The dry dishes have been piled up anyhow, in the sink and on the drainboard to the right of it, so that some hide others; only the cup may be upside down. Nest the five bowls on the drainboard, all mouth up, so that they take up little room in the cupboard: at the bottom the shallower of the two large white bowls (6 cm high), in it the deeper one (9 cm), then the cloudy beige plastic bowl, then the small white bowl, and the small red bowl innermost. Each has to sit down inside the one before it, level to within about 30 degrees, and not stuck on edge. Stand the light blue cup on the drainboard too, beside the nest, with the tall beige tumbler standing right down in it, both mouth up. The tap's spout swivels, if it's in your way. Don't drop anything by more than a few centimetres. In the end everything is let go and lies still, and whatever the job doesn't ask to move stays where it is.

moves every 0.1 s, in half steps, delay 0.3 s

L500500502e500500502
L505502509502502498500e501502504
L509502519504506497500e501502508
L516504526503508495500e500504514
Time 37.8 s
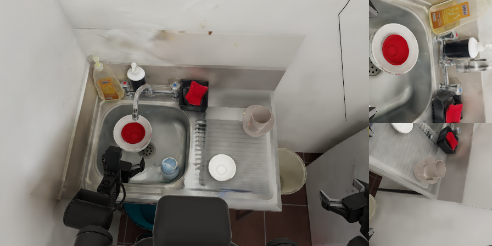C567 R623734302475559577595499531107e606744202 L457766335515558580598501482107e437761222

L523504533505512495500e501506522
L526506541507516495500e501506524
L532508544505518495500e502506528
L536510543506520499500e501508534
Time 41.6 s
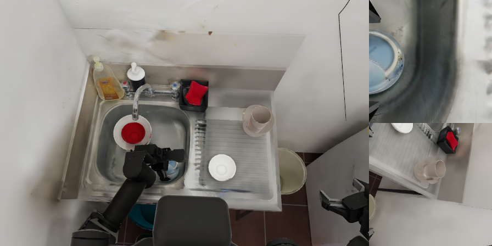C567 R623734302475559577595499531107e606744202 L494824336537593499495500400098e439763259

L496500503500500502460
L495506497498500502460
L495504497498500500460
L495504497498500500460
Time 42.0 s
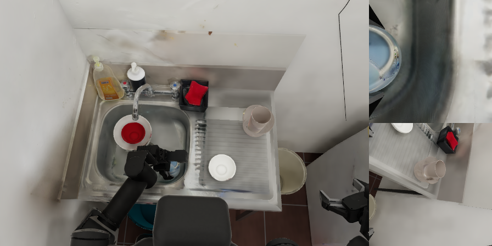C567 R623734302475559577595499531107e606744202 L496825336538593499495501400079e438762261

L495504497
L497504496
L497504496
L497504496
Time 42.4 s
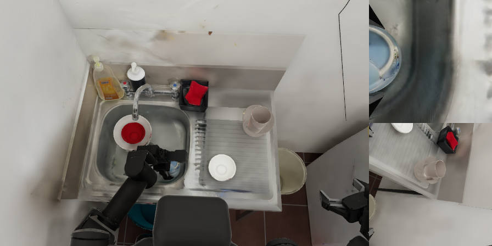C567 R623734302475559577595499531107e606744203 L496825336538593498494501400079e437762260

L497504496
L497504496
L498504498
L498504498
L497504496
L497504496
L497504496
L497504496
L497504496
R495506505501498506500 L500486498501500496490
R487514510500496512500 L502470498505500493490
R474526520499492522500 L506436501510500484490
R464534529500490530500 L513408504515500476490
R447542540500486542500 L513394506518500473490e464496473
R434548546501484550500 L515388504520500471490e466494472
R422544549500480555500 L521382505524500466490
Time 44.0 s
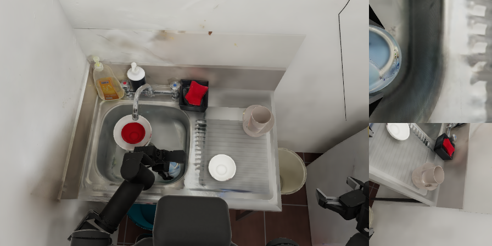C567 R619738304466556575593509535107e605746205 L497818335544590502495504400079e435762257

R414538550500480555500 L527382504527500460490
R410530551499478553500 L537386503528500456490
R406526547499478553500e476526548 L541390502528500454490
R401518546497478553500e476522548 L546400500530500453490
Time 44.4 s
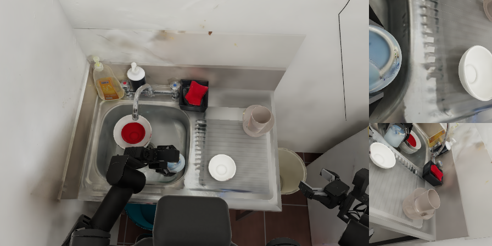C567 R605747313440540569580540545107e601753214 L501796335563576513497520402079e430762251

R401516542495478551500 L546406500530498453490e502500469
R397506541495476551500 L550416497530500451490e499500480
R392500539495474551500 L550422497530502453490
R390494538493474551500 L554428497528502454490
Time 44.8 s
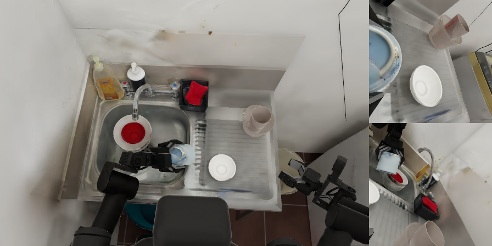C567 R586752322420515558551566554107e595758224 L510775336584547526507539408079e432763243

R390490534493472549500e471510553 L556424498528502452490e518504514
R393484529491472548500e479506549 L554426498528502454490e512504529
R399490526488472542500 L550428499528502456490
R414488520491478534500 L544436500523502462490
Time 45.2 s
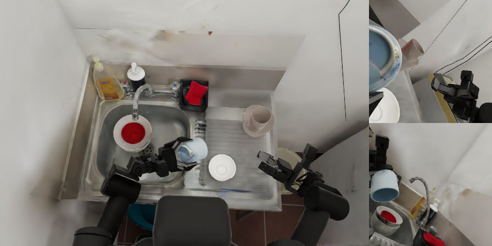C567 R564752329411485543514581557107e587762235 L520759336594510533523552418079e435764240

R430484516492482527500 L536444501520500469490e514500544
R457488510495488519500e499498518 L523456503515500478490e490496544
R473492506497492510500e515496508 L516472498511504488490
R490504501 L506480499505502493490
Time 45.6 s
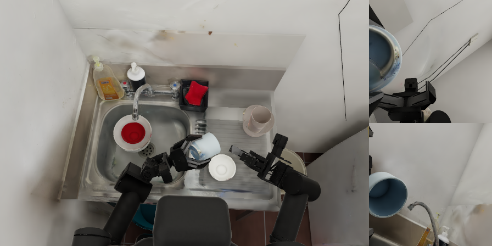C567 R546750334412463529481585550107e582763244 L529748335592478531539557427079e440765246

R496502501 L502484502e493498509
L500486502e491498507
L500490500
L498488500
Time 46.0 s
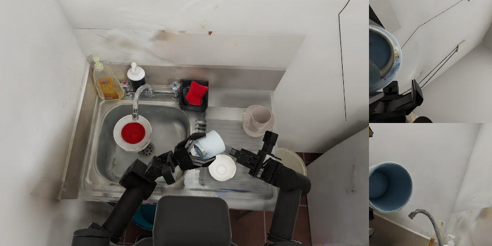C567 R541749335413458526473584547107e581763246 L532744335591469530542557430079e439764251

L498486500
L500488500
L500494500
hold
